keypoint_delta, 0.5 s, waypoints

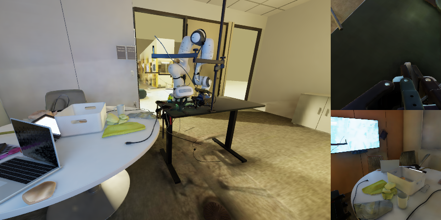R 307 334 1155, -46 74 -49, -80 -11 60, 8. Camera 445, 0 30 96, 100 0 0

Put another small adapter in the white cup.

R529390521498482482514494478
